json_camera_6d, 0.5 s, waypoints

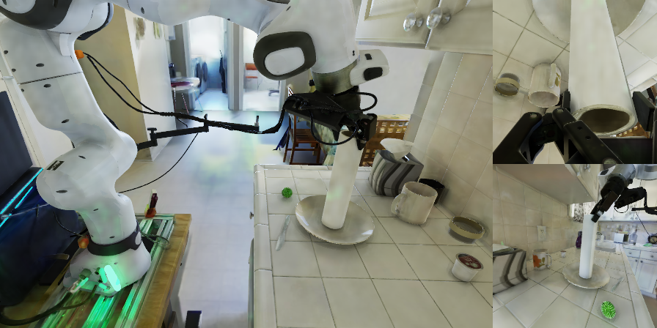R 251 -56 599, 40 64 65, -56 -39 73, 64. Camera 490, 1 -89 -46
{"arm": {"position": [0.251, -0.056, 0.599], "rotation": [-0.724, 0.660, -0.201, -0.560, -0.392, 0.730], "gripper": 0.064}}

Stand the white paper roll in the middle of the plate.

{"arm": {"position": [0.253, -0.057, 0.602], "rotation": [-0.725, 0.660, -0.195, -0.554, -0.392, 0.734], "gripper": 0.029}}
